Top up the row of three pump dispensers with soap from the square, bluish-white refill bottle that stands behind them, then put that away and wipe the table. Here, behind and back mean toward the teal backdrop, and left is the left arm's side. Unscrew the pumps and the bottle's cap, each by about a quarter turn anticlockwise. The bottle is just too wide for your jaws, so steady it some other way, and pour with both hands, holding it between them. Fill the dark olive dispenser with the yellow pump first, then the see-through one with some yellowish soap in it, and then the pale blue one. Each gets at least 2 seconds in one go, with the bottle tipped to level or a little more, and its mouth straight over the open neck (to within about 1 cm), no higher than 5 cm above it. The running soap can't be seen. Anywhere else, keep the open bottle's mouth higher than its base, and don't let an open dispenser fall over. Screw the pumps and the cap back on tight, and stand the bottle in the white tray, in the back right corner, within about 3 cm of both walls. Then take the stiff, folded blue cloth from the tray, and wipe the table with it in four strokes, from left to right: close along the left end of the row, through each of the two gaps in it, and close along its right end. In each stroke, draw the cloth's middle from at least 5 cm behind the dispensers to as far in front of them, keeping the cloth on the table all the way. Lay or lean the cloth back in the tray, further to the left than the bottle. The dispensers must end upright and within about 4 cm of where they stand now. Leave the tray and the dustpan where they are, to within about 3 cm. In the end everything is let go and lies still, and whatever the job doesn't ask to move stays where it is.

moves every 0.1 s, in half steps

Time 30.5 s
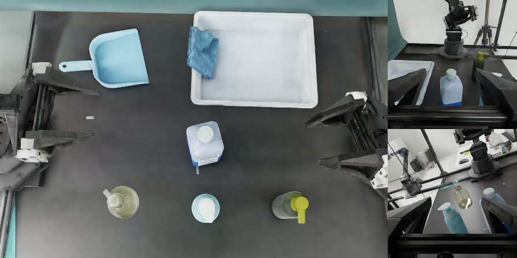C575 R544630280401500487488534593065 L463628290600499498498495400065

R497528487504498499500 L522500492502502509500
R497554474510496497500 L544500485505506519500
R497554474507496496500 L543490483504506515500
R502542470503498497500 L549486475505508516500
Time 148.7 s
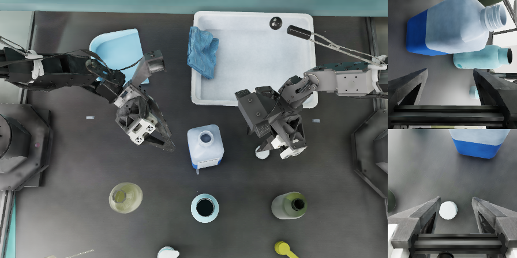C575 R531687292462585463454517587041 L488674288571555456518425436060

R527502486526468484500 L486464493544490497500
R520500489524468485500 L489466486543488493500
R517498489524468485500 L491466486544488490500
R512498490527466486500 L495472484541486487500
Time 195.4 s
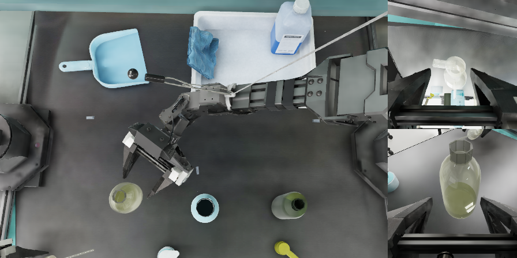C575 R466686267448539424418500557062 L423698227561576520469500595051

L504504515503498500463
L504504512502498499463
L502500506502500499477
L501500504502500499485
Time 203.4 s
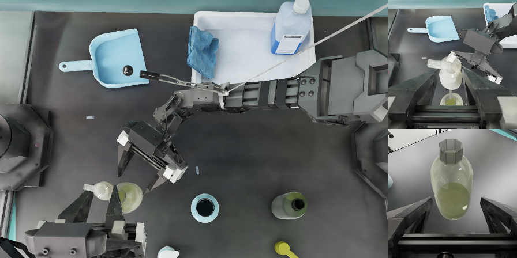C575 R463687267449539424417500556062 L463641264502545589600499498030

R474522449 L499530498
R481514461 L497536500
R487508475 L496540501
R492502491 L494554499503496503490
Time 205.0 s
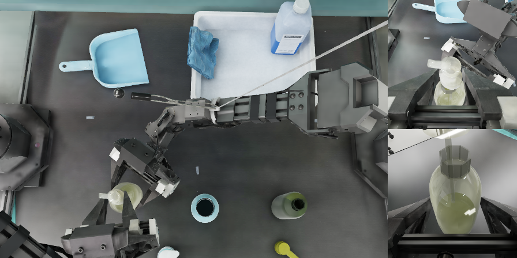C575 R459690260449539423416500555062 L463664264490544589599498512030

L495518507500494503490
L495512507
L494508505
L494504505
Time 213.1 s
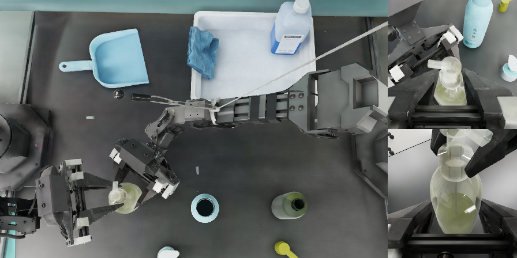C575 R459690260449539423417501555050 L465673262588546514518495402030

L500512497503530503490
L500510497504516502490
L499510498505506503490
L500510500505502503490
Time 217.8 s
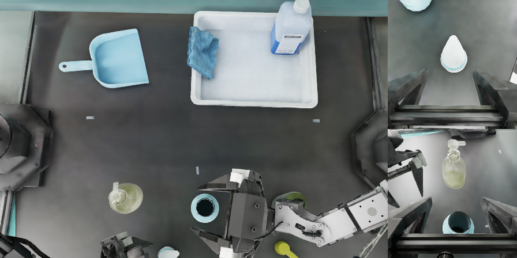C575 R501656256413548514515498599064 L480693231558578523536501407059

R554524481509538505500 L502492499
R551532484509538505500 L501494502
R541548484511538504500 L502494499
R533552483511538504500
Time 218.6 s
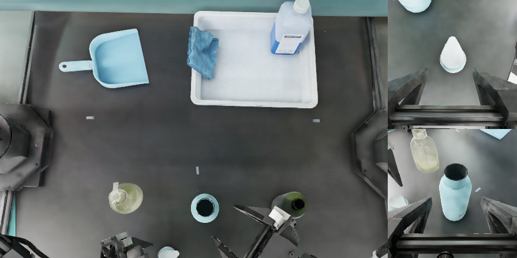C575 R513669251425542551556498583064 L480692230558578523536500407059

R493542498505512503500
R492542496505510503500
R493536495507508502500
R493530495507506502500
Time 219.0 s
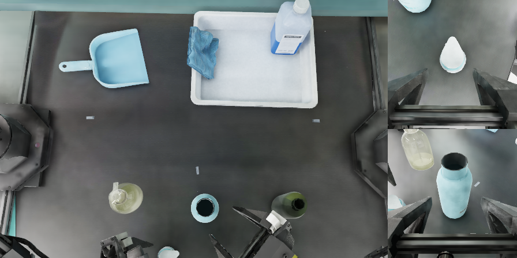C575 R513674251429541556562500579064 L480692230558578523536500407059

R495528497506506501500
R495526497506504501500
R495526497507504502500
R493526498507504502500
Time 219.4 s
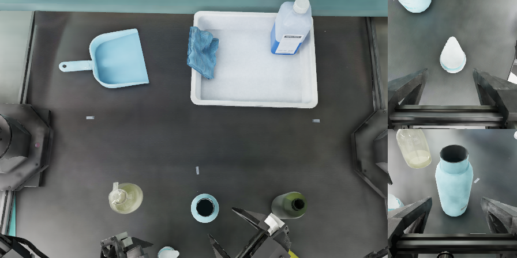C575 R513677251431541559565500576064 L480692230558578523536500407059

R494520499506502501500
R496514498
R496510498
R495510497506500501500
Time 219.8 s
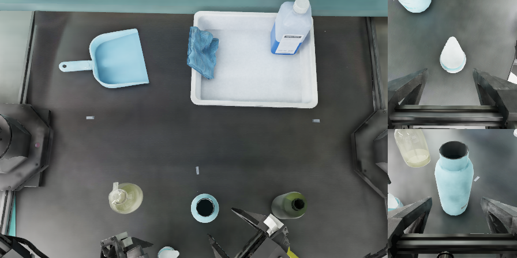C575 R513678251431541560566500575064 L480692230558578523536500407059

R496510498506500501500
R496506498
R499504498
hold
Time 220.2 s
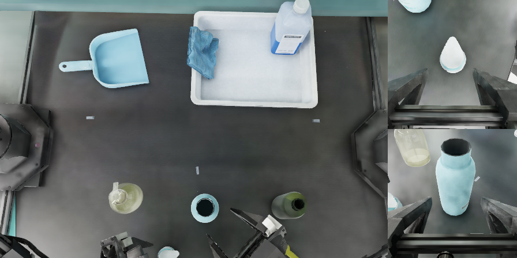C575 R512679251431540561566499575064 L480692230558578523536500407059

hold
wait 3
R486508511 L511516504
R476514522 L521526506500502500500
R475516526 L523528509
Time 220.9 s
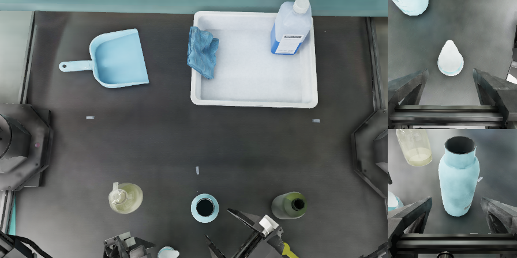C575 R510681251430539560565498576064 L482692230559578521535499406059

R474514532 L519534510
R476510527 L516532507
R479510525 L512534508
R482508522 L512530508
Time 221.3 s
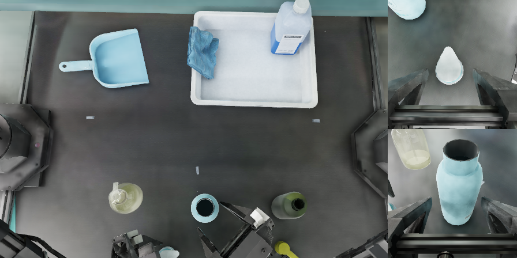C575 R507682254430539560565498576064 L485695231559578521534499406059

R485508520 L510528510
R487506519500500500500 L509526508
R487506519 L506526508
R487506519 L508526506
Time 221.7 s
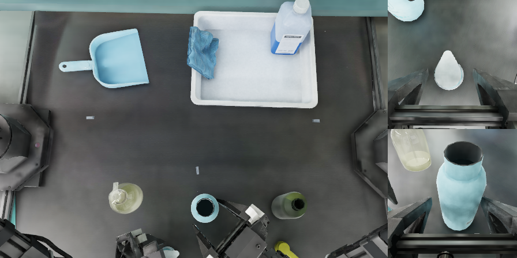C575 R505683256430539559564498577064 L486697231559578521534499406059

R491508518 L506524508
R493504516 L505522506
R496502511 L501520507
R498502510 L501518507
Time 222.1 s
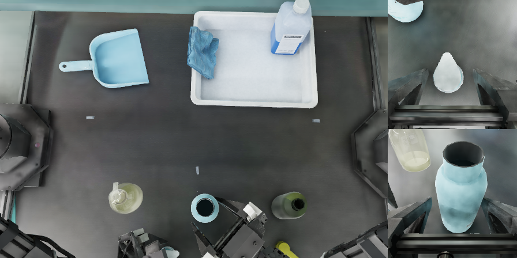C575 R504684257430539559564498577064 L487698232559578521534499406059

R498502510 L499518506
R496500511498504501475 L501516507501500502466
R498500510498502501475 L498512504501500502466
R499500506500502500485 L498510504501500502479
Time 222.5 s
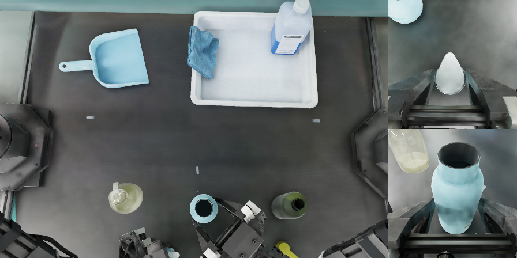C575 R504684258430539560565499576053 L487699232559578521534499406037

R501500504500502500487 L495508504501500502487
R500500503500500500487 L497506503501500502488
R501500504500500500487 L497506503501500502487
L497506503
L497506503
L497506503
L497506503
L497506503
L497506503
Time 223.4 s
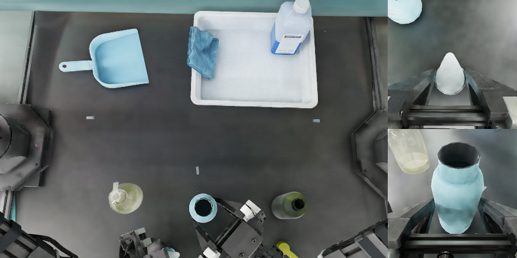C575 R504684258430539560564499576053 L487699232559578521534499406037

L497506503
L497506503
L497478503
L498452504
L502416512501506502490
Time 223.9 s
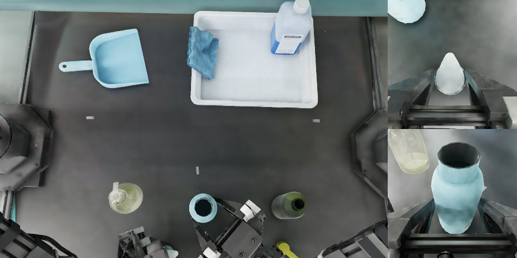C575 R504684258430539560564499576053 L486697233557579523533503406037

L514382514499510498490
L530366524496510495490
L542368535495508494490
L550374545494506492490
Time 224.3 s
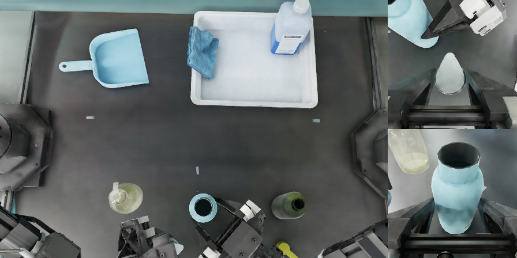C575 R504684258430539560564499576053 L491680239558579520527505404037

L553376552495504491490
L555384558495504491490
L558388564494504489490
L551416556492504491490
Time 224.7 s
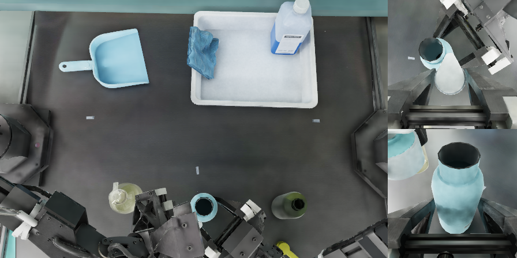C575 R504684259430539560565499576053 L499665249559579518524504403037

L544438544492502494490
R498500494 L541454544493500495490
R498500494 L528462528493502495490
R499500493 L520466512493506495490
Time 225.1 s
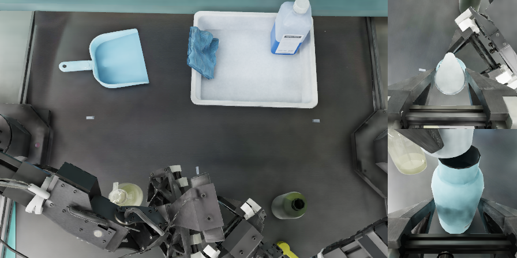C575 R504684259431539560565499576053 L505662257558580516524503403037

R498500494 L514476501495504494490
R498500494 L512482498495502494490
R499500496 L508488494495502494490
L506494495496502495490
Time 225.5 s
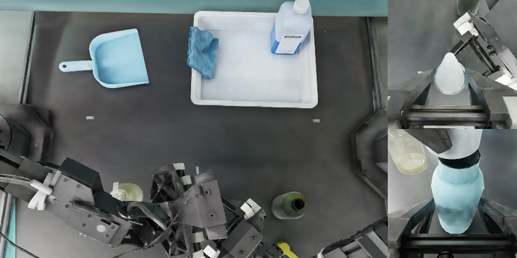C575 R504684259430539560565499576053 L506661257559579514523501403037

L506500498
L503506500
hold
hold
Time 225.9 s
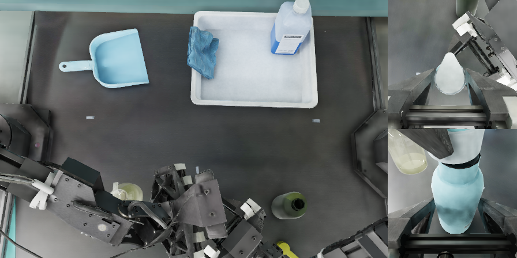C575 R504684259430539560565499576053 L506662257560579514522500403037

hold
hold
hold
hold
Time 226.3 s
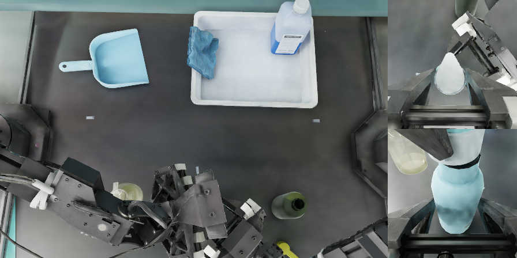C575 R504684259430539560565499576053 L506662257560579513522500402037

L499502506499500498490
L498506510497498497490
L497506513496496495490
L498498507496496495490
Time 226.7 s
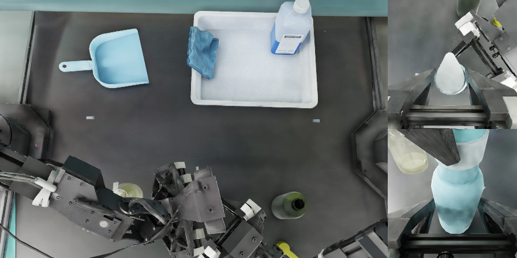C575 R504684258430539560565499576053 L507665258561578513523498403037

L497494505
L497492505
L497490505
L497490505
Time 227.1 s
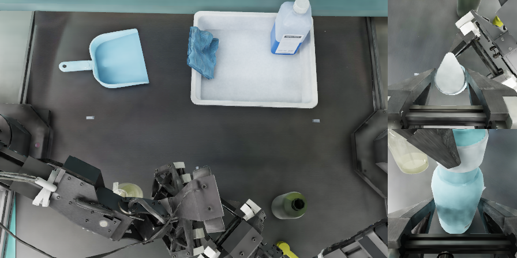C575 R504684258430539560565499576053 L506665258561578513524497403037

L498490504
L498492504
L500496503
hold
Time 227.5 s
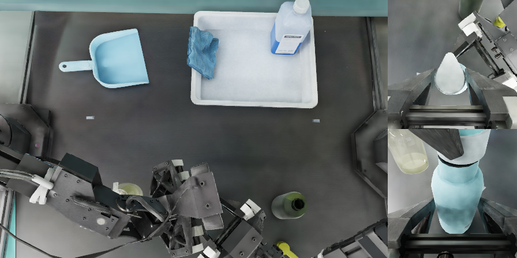C575 R504684258430539560565499576053 L506664259561578513524497403037

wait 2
L501504494499502498490
L501512494
L501510494
L499514496
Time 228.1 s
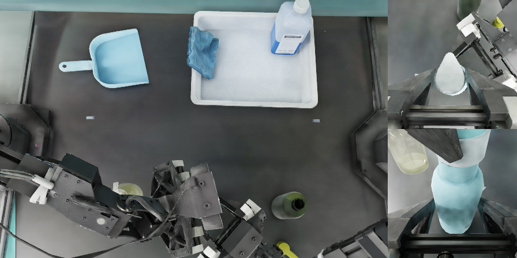C575 R504684258430539560565499576053 L506664258563577512524496403037

L499520496
L497520497
L499524498
L499528498
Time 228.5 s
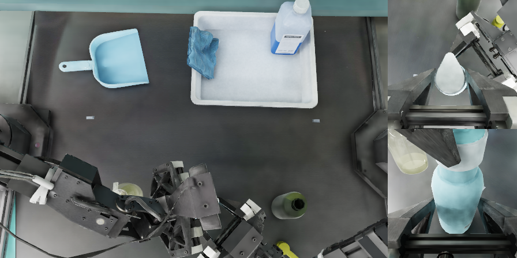C575 R504684258430539560565499576053 L506665258563576512524495403037

L499530498
L499534498
L498532501
L499532498
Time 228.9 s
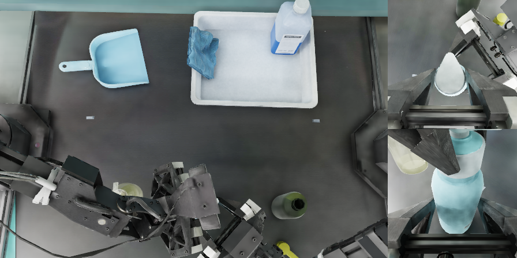C575 R504684258430539560565499576053 L506667258564576512524495403037

L499528498
L497524500
L497520500
L497520500
L499518498
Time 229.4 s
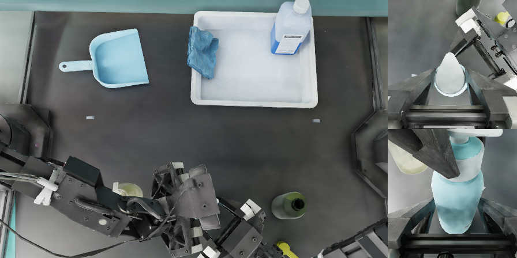C575 R504684258430539560565499576053 L506668258563576512524495403037

L499520498
L497516500
L497512497
L497512500
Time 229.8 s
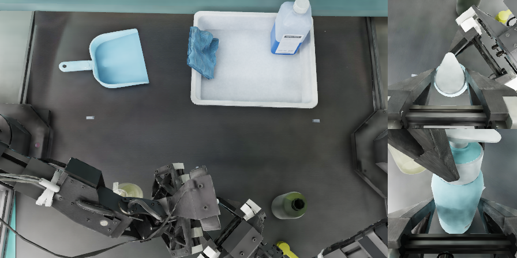C575 R504684258430539560565499576053 L506669258563576512524496403037

L499512498
L497510500
L500500500500500500490
L500500500
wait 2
L500508500
L500514503
L501516502
L500516500501516502490
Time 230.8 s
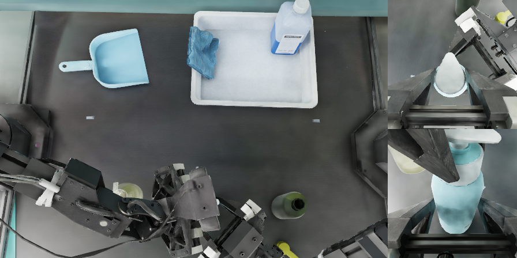C575 R504684258430539560565499576053 L507669257565576511522496402037

L498516501501530502490
L498516501498538504490
L497516503498540504490
L497518503498538504490
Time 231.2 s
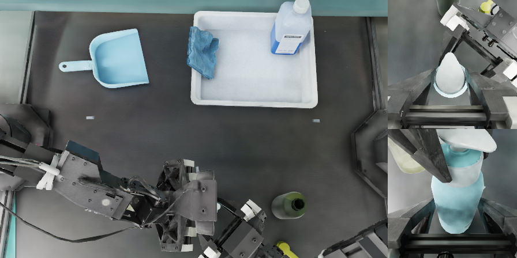C575 R504684258430539560565499576053 L507669256565576495496497400037

L497520503497538503490
L495520504495536504490
L495522504497532505490
L495520504495532507490
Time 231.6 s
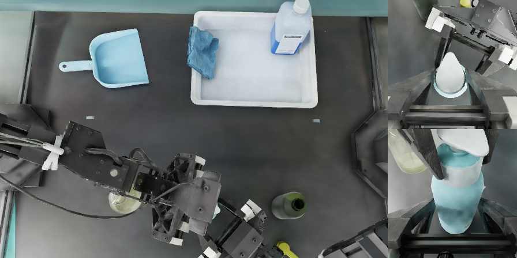C575 R504684258430539560565499576053 L507669256562575478470497405037

L495520504497534505490
L495520504495534507490
L495520504496536508490
L495522504496538508490
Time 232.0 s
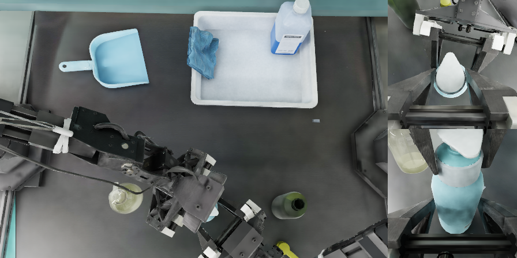C575 R504684258430539560565499576053 L506669255555575463447497415037

L496520501498540507490
L494520502498542507490
L494520502498542507490
L495520504498542507490
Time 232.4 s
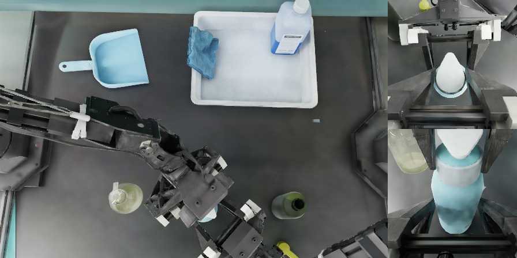C575 R504684258430539560565499576053 L506669254543575449427496432037

L495520504499542506490
L495518504501542504490
L495518504501542504490
L497518505501544504490
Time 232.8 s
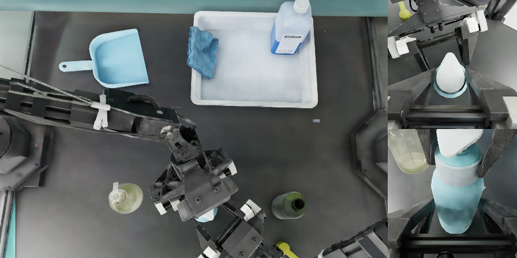C575 R504684258430539560565499576053 L505669254528575440411496454037

L495518504501544504490
L495518504503546503490
L494518505503546503490
L494520505503548503490
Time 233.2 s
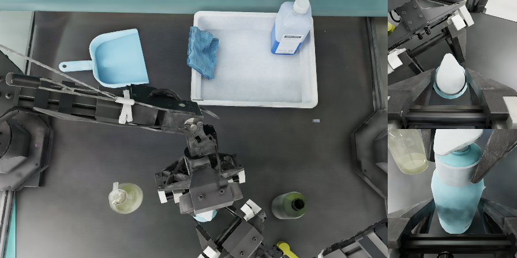C575 R504684258430539560565500576053 L505669253510575434403494478037

L494520508503548500490
L496518508503532500490
L498518510504518499490
L500518513506508501490
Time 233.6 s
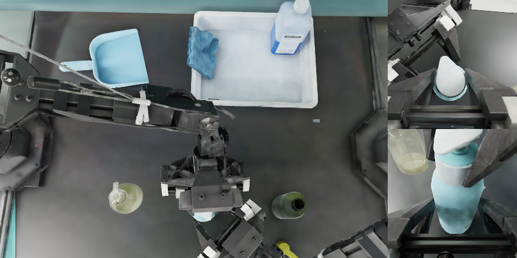C575 R504684258430539560565500576053 L504669253500574433400494494037

L500516513504506499490
L499516511
L500516510
L499518511
L499516511
L499516511
L500516510
L499516511
R500500500500500500514 L499516511503504500523
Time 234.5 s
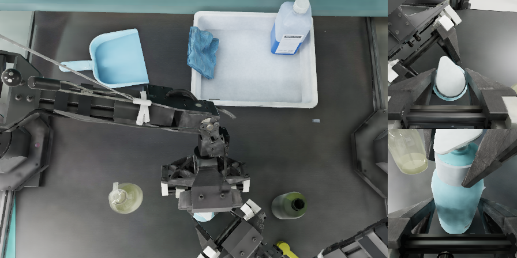C575 R504684258430539560565499576054 L504670253499575434400494495040

R500500500500500500513 L499516511503502500523
R500502500498502501509 L501508507501500502516
L503494500
L501490492
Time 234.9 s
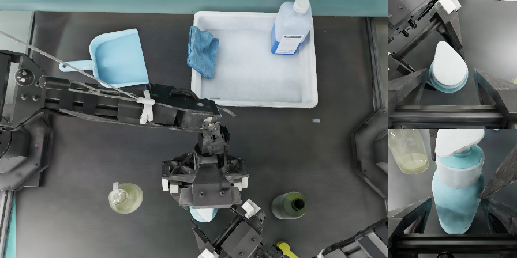C575 R504684258430539560564498577064 L503673256497576436400493496059

L504488492
L504490492
R519490482 L504466515
R538478464 L503446536
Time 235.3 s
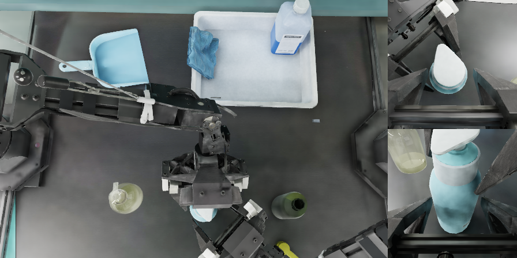C575 R506684257431539561566498575064 L503672256496576435400492497059

R538474458 L506442539500498497500
R543472452496496501500 L515432544501484494500
R549472450494494499500 L519416539502474493500
R541476459497494500500 L516424529502478493500
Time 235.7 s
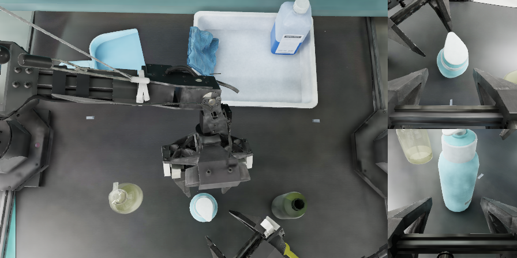C575 R513681249430540559564500577064 L505663263501576435401491487059

R548484458497490497500 L525436515504474492500
R557488459496490498500 L534448503505468491500
R549488468496492498500 L530454499505472491500
R557490469496488498500 L534460482507474489500
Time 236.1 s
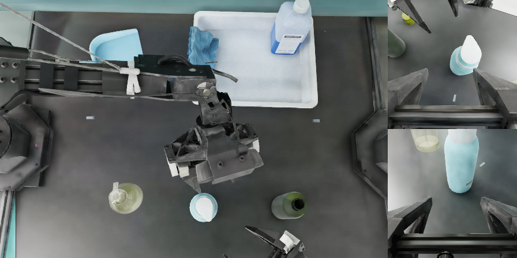C575 R521679241427542554560501580064 L510659265514577438405492469059

R567492474496488498500 L541468471510470490500
R555494479499490498500 L534470472508476488500
R562496481499486498500 L535476467508476488495
R571496486499486498500 L541480464510470490495
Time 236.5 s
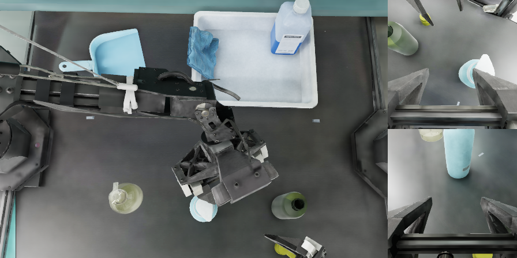C575 R531679237424544548554501584064 L516658261525580446412495452056

R558496492499488498500 L536482468508476491500
R564498497500486500500 L535490461510476490500
R572498506500484500500 L541504459510470490500
R559500506502486499500 L536506465506476492500
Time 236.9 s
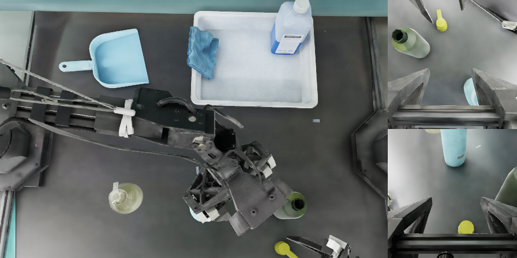C575 R542678236420544541547502588064 L522659255536582455422501438055

R561502512503482500500 L534516459508476494500
R570502526503480500500 L538520458508470494500
R557502523503482500500 L532518466506476492500
R554502531504478502500 L530518460507476489500
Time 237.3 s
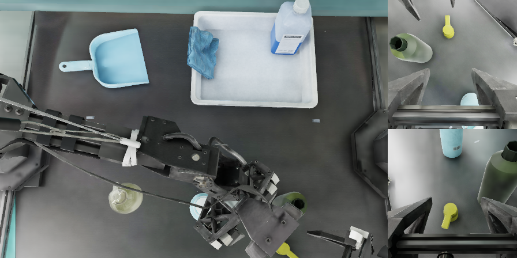C575 R552678239416543533537502593064 L527663249544583465434504425055

R555504548504476502500 L534526459507468489500
R544504541504480502500 L529520466505476491500
R535508549506478501500 L527522460504476489500
R529508564507474502500 L532526461503468487500
